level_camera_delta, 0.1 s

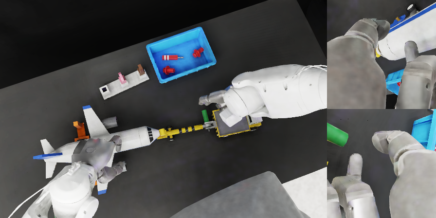R 127 947 215, -75 64 -15, -63 -77 -11, 24, tips -42 -82 195, -37 -112 194, -19 -80 96, 0 -82 92, 20 -87 81. L -122 850 44, 25 97 -7, -19 12 97, 28, tips -43 82 196, -41 117 196, -17 78 100, 1 80 93, 21 83 84. Camera 998, 0 98 20, 100 0 0

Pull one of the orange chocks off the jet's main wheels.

R500500500500500500502t500499500i500501500l500500500 L490502494501499499502t500501500m500500500
